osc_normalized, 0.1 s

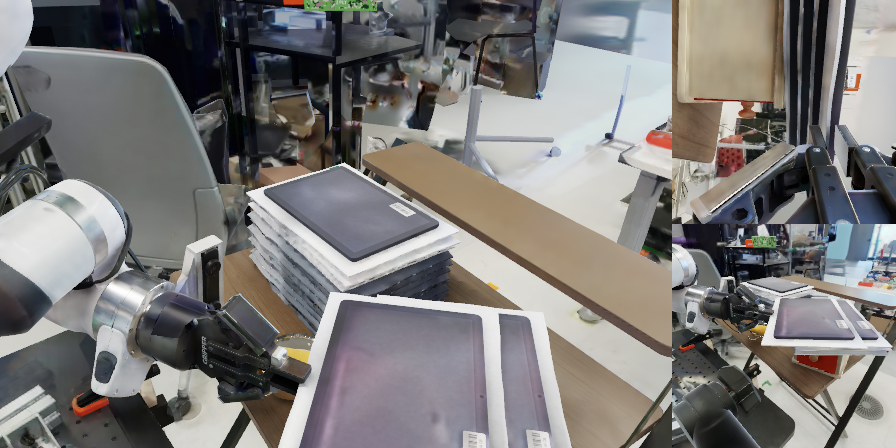R 443 -79 149, 52 -85 -10, 7 -7 99, 15. Camera 240 -432 572, 50 70 -51, 81 -58 0

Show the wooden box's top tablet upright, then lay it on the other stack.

[0.013, -0.019, -0.004, 0.002, -0.001, 0.014, 0.00]
